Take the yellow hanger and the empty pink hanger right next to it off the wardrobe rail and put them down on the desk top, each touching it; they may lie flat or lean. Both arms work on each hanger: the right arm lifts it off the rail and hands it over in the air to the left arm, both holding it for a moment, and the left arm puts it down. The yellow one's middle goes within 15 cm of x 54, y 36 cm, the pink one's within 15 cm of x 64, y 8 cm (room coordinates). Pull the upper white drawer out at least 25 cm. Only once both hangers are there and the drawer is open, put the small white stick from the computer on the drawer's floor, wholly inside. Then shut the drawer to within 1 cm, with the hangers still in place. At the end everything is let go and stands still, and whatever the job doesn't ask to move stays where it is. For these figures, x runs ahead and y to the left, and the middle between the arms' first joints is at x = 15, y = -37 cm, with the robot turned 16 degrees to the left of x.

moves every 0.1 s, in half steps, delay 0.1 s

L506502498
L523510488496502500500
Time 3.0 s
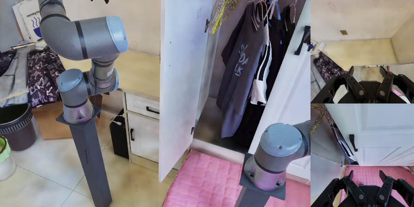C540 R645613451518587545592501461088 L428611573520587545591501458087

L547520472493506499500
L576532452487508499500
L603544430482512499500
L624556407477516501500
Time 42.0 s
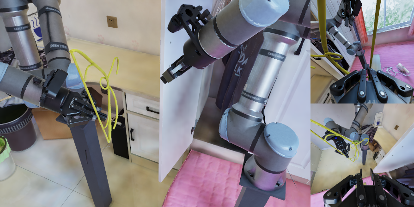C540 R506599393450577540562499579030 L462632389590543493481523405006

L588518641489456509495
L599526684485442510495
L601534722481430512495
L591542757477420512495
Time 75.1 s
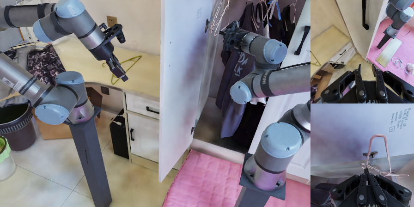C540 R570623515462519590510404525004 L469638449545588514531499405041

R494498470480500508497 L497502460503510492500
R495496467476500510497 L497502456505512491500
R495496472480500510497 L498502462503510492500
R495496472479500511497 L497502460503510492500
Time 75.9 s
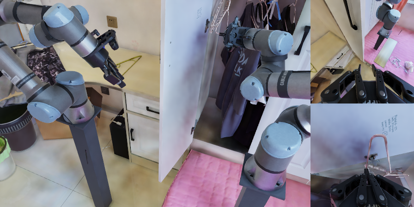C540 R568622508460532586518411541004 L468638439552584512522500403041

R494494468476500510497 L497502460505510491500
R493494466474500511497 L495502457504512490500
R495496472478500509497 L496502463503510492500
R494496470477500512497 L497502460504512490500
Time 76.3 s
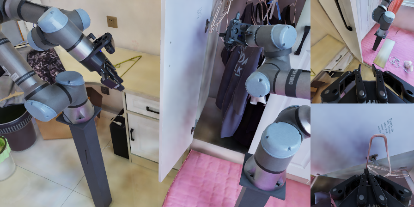C540 R568621504458539582521417551004 L468638434557582511517501402041

R494494468477500512497 L497502460504512490500
R493494466473500513497 L495502457506512489500
R494494470478498509497 L496502463505510491500
R494494470476500510497 L495502461504510490500
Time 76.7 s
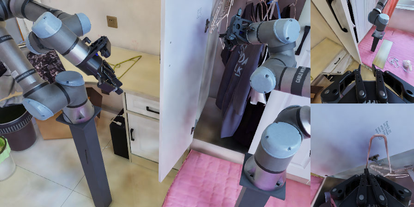C540 R567621501457545578525422558004 L467638430560579510513502401041

R494494470476500510497 L496502458504512490500
R495494465474500511497 L495502457506512487500
R495494472478500509497 L496502463504510490500
R496494469478502509497 L495502461506510489500
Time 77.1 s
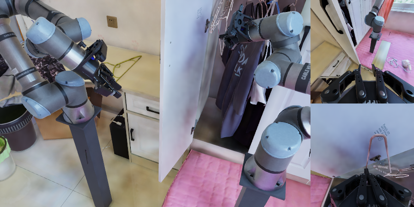C540 R566620497455551573527430566004 L467638425564576509509504400041

R496494469476502510497 L494502459506512489500
R497494467474504511497 L495502457506512487500
R497494471480502508497 L496502463504510490500
R499494470480504508497 L495502461506512487500
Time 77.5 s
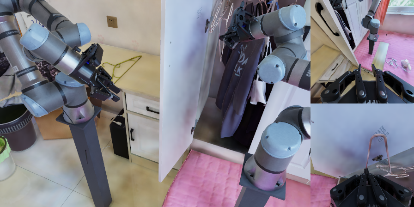C540 R565620493453556568531439573004 L466638419569572507504506400041

R500494468477504507497 L494502459506512487500
R499494466475506508497 L493502457507512484500
R499496470479504506497 L494504464506510487500
R500496468479506506497 L493504462506512487500
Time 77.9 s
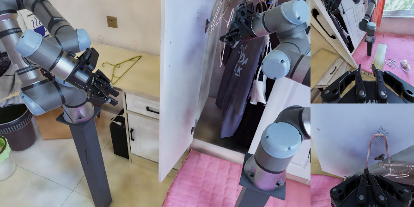C540 R565619490452561564534445577004 L466638415572569506500508400041

R500496468478506505497 L492504460506512487500
R501494465476508505497 L493502455507514484500
R501494470480506504497 L494502464506510487500
R501494470480508504497 L493502462506512487500
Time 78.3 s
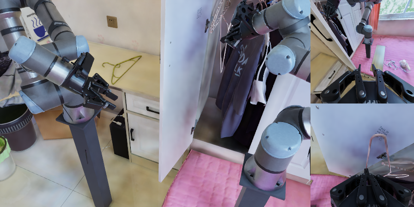C540 R565619486453566559537454581004 L465638410577564503495511401041

R502494467480508504497 L492502460505512485500
R501496465478508505497 L493502457507512484500
R501496471482506503497 L494502464506510487500
R502496469480508504497 L493504462506510487500
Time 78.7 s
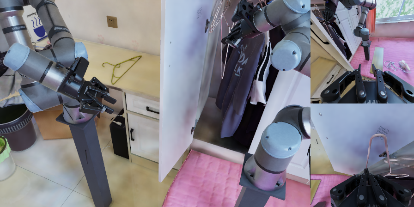C540 R565618482454570555541462583004 L464638405581559501491513401041

R502496467480508504497 L492504460507512486500
R501494465478508505497 L493504455507514484500
R501496470480508504497 L494502464506512487500
R501494470480508504497 L493502462506512487500
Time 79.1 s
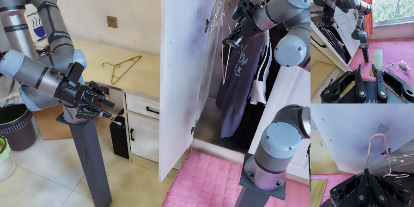C540 R565618479454573551543469584004 L464639401583555499488516402041

R501496470480508504497 L494502464506510487500
R502496469480508504497 L493502462506510487500
R502496469480506504497 L494502464506510487500
R502492473482506503497 L493500466506510487500
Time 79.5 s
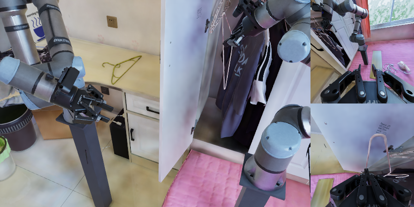C540 R565618476455577546547476585004 L463639397586550496485519403041

R501488476486504503497 L494498468504510490500
R501488480488504503497 L494498470504508490500
R501488482490504502497 L494496474503508492500
R500488485490504502497 L495496476503506492500
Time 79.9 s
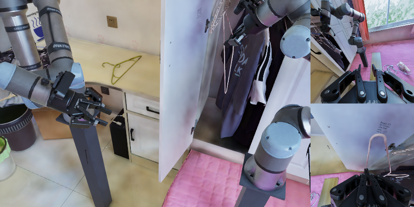C540 R565616473455579542549482586004 L462639393588546493482521404041

R501488487492504501497 L495494478503506492500
R500490489494502502497 L497494482502504495500
R500486489494502502497 L497486482
R499480487493502503497 L496476480
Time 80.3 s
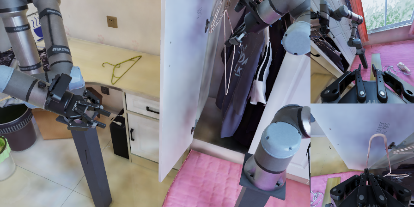C540 R566615471455580540550486585004 L462638390590544492480523405041

R500474485493502503497 L495468478
R499478487493502503497 L497470482
R500484489 L497478486
R500490494 L499486492
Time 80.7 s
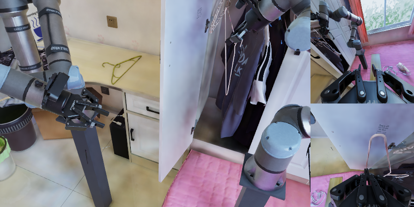C540 R565612470454580538551489585004 L461635388590543492480524405041

R500494496 L498492496
L499494498
hold
R499500498
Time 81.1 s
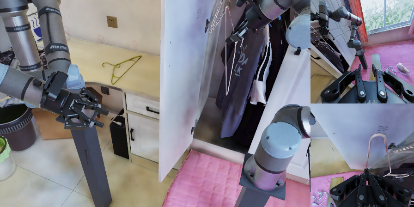C540 R565611469454580537551490585004 L461634387590543492480524405041

R492502497497500499497
R480506493495502498497
R465510488492502497497
R451512481489504494497
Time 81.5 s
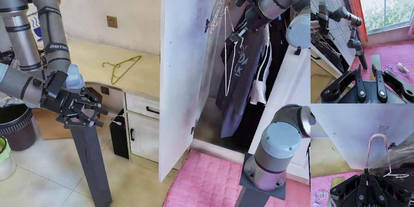C540 R564612469454581536551491585004 L461633387590543492480524405041

R437516474486504493497
R423516464485506491497
R413518455485506489497
R402518445487508488497
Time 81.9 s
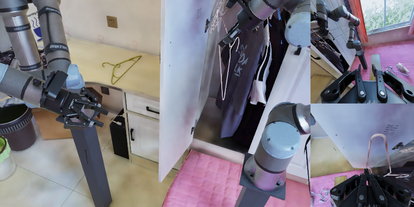C540 R556614465458585532553494585004 L461633387590543492480524405041

R396516434488508487497
R389514422490508487497
R384512411493510488497
R381508399497510488497
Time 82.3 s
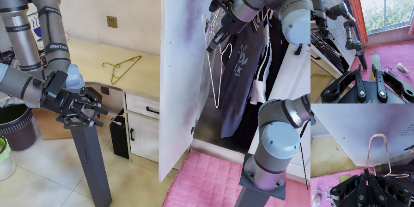C540 R545615458463588529555496583004 L461633387590543492480523405041

R380504389503508490497
R381498378506508493497
R383492366510506498497
R388488356513506501497
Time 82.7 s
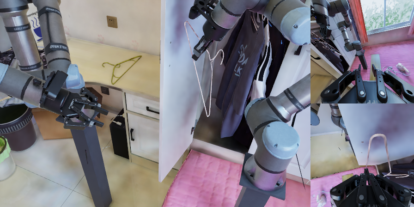C540 R529616444468590530558493581004 L461633387590543492480524405041

R394482345516504507497
R401476335518502512497
R409472330518498517497
R418468324517496521497
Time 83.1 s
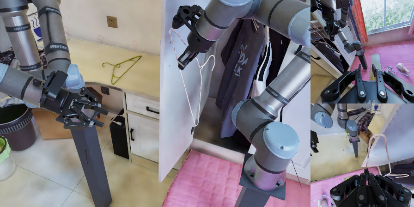C540 R518614427467587536560490579004 L461633387590543492480524405041

R430466321515494526497
R441464323512492530497
R453462327510490530497
R463462334506490530497
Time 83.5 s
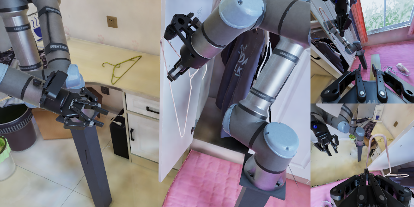C540 R508610404457581541559491580004 L461633387590543492480524405041

R472464345505490528497
R480468361502490527497
R488472380501490523497
R493478403499492520497
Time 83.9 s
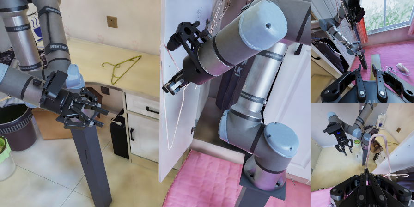C540 R505606388448575540557496582004 L461634387590543492480524405041

R497484428500492515497
R498488453499496509497
R498494473500496506497
R499496487
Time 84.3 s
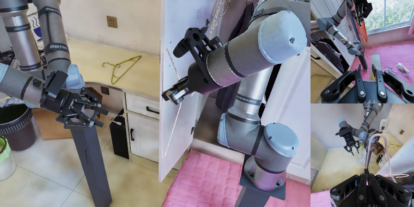C540 R504604378442571539555500584004 L461634387590543492480524405041

R500498494
hold
hold
hold
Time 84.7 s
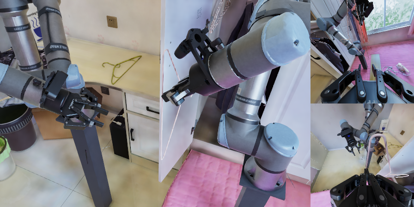C540 R504604377440571538554500584004 L461634387590543492480524405041

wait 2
R489502505 L513502499496508502495
R477502507 L523504499493514503495
R477502507 L525504498491516504495
R469504508 L532502498489520505490
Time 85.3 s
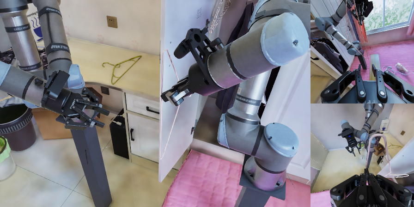C540 R503604377440570538554500584004 L463634387589544488476522405037

R465504510 L536502498487522505500
R469504508 L530500499489518505500
R467504509 L534500499488520507500
R463504511 L536500498486522508504
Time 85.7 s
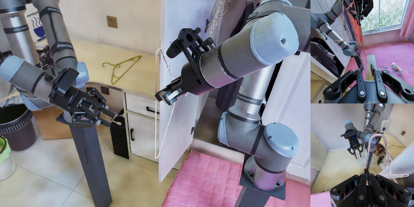C540 R500604378440570538554500584004 L466634387587545480469517406031

R470504510 L532502498488520507506
R465504510 L534502499488522507506
R463506511 L536502498485524506506
R469504508 L532502498489520505500
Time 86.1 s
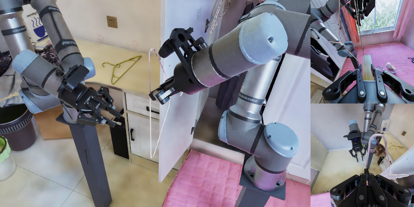C540 R496605379440570538554500584004 L471635386583547470461511409035

R467504509 L533502497487520505500
R470504510 L533500497487520505500
R470504510 L532502498490518506500
R470504510 L531502496491516506500
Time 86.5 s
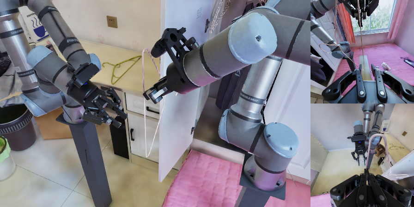C540 R491605381440570538554500584003 L475635386578547459452505413036

R471506509 L528504495493512503500
R473506507 L526506494494510502500
R474504506 L523508493494508502500
R476504505 L520510492496506502500
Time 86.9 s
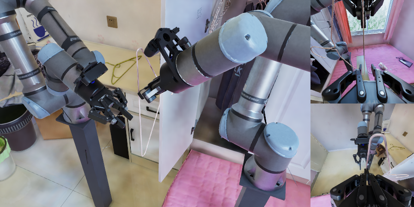C540 R488605382440570538554500584003 L479636385575547454447501415036

R479504506 L519510492
R481504506 L516510491
R483502505 L514508492
R484502504 L512508493
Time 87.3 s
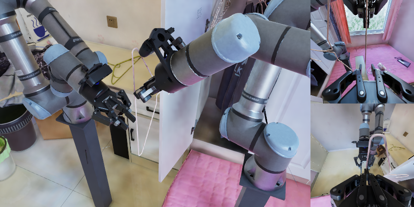C540 R486606382440570538554500584003 L481637385574547452446500416036

R484502504 L512506493
R488502503 L510504494
R490502502 L509504494
R494500502 L509502494
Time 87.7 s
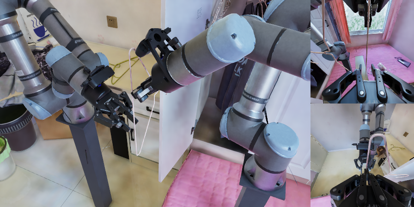C540 R484606383440570538554500584003 L482638384574547452446500416036

L509502494
L507502495
L507502495
L507502495
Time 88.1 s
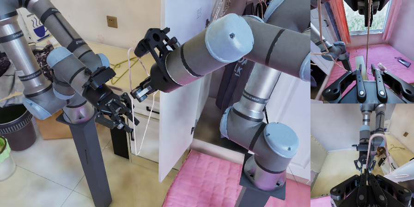C540 R484606383440570538554500584003 L483638383574547452446500416036

L507502495
L507502495
L507502495
L507502495
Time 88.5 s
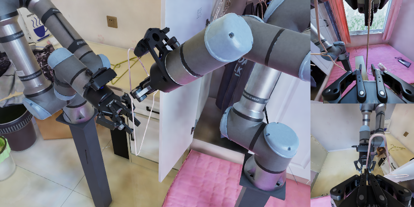C540 R484606383440571538554500584003 L484639383574547452446500416036

L507502495
L507502495
L507502495
L506500498500500500464
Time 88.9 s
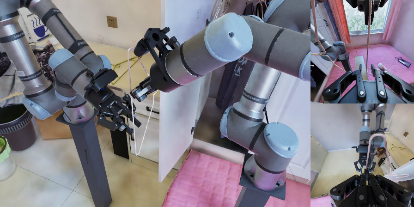C540 R484606383440571538554500584003 L484639382574547452446500416036

L504500498500500500464
L502498499500500500464
hold
L500498500500500500477
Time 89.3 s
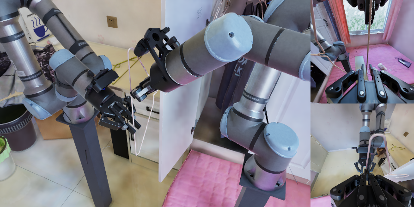C540 R484606383440571538554500584003 L485639382574547452446500416007

L500498500500500500493
L500498500500500500495
hold
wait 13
R499502498499500498527
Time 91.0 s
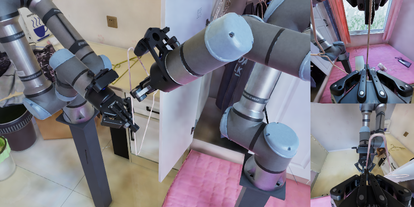C540 R484606383440570538554500584003 L485639382574547452446500416005

R499502498499500498527
R500502500499500498527
R500502500499500498527
R498498501500500500516 L500504500
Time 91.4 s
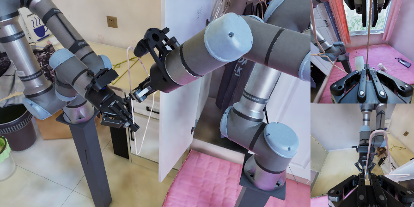C540 R484606383441571538554500584030 L485639382574547452446500416005

L500506500
L500506500
L500504500
L500504500
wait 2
